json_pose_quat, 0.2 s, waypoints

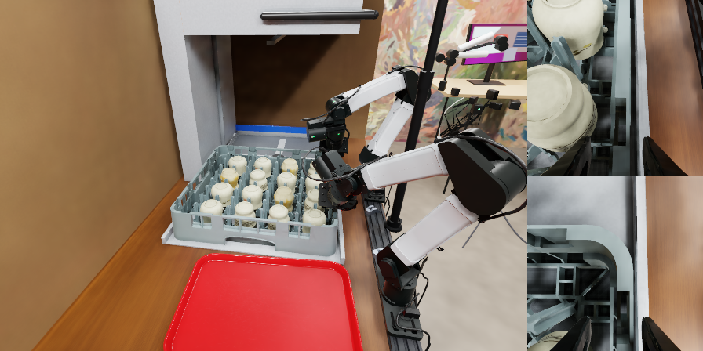R 154 -302 113, 1 -52 -85, -100 -1 0, 33. L 148 -6 113, 4 -75 -66, -100 -4 -1, 33. Camera 207 764 624, 17 -85 -49, -98 -19 -2
{"right": {"position": [0.154, -0.302, 0.113], "rotation": [0.191, 0.682, -0.678, 0.195], "gripper": 0.033}, "left": {"position": [0.148, -0.006, 0.113], "rotation": [0.282, 0.655, -0.631, 0.305], "gripper": 0.033}}

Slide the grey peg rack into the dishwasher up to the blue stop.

{"right": {"position": [0.152, -0.302, 0.099], "rotation": [0.188, 0.688, -0.675, 0.190], "gripper": 0.032}, "left": {"position": [0.148, -0.006, 0.096], "rotation": [0.279, 0.657, -0.643, 0.277], "gripper": 0.032}}
